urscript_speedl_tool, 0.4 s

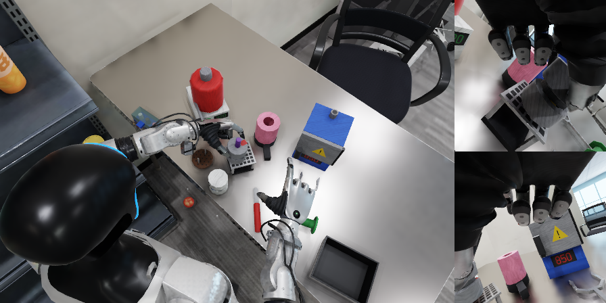R 117 640 243, -46 52 72, -62 40 -68, 82, tips -3 -51 139, -6 -163 131, 15 -88 86, 26 -92 78, 38 -100 70. L 15 676 356, 62 50 -60, 68 4 73, 49, tips 1 73 132, 2 140 132, 11 95 81, 26 99 78, 41 102 69. Camera 781, 0 89 45, 100 0 0

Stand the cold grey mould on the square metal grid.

speedl(in_tool([-0.001, -0.001, 0.001, -0.01, 0.00, -0.02]), a=5) # right
rq_move(11) # right
set_thumb([0.000, 0.000, 0.000]) # right
set_index([0.000, 0.000, 0.000]) # right
set_middle([0.000, 0.000, 0.000]) # right
set_ring([0.000, 0.000, 0.000]) # right
set_little([0.000, 0.000, 0.000]) # right
speedl(in_tool([-0.004, 0.019, 0.022, 0.21, -0.01, 0.11]), a=5) # left
rq_move(155) # left
set_thumb([0.000, 0.000, 0.000]) # left
set_index([0.000, 0.000, 0.000]) # left
set_middle([0.000, 0.000, 0.000]) # left
set_ring([0.000, 0.000, 0.000]) # left
set_little([0.000, 0.000, 0.000]) # left
